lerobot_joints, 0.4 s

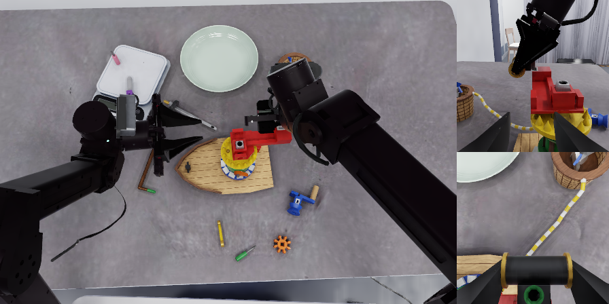R joints 30 110 96 -47 12 23, 429 -99 152, 49 6 -87, 8 -100 -2, 50. L joints -9 116 56 59 75 3, 392 75 154, 10 -100 0, -100 -10 0, 33. Camera 148 13 748, 32 0 -95, 0 -100 0
{"right_j1.pos": 30.5, "right_j2.pos": 109.6, "right_j3.pos": 95.9, "right_j4.pos": -47.4, "right_j5.pos": 12.2, "right_j6.pos": 22.6, "right_grip.pos": 57, "left_j1.pos": -8.9, "left_j2.pos": 116.2, "left_j3.pos": 55.6, "left_j4.pos": 59.5, "left_j5.pos": 75.2, "left_j6.pos": 3.2, "left_grip.pos": 38}

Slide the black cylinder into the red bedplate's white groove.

{"right_j1.pos": 30.4, "right_j2.pos": 109.9, "right_j3.pos": 95.7, "right_j4.pos": -47.4, "right_j5.pos": 11.6, "right_j6.pos": 22.6, "right_grip.pos": 8, "left_j1.pos": -8.9, "left_j2.pos": 116.2, "left_j3.pos": 55.6, "left_j4.pos": 59.5, "left_j5.pos": 75.2, "left_j6.pos": 3.2, "left_grip.pos": 38}
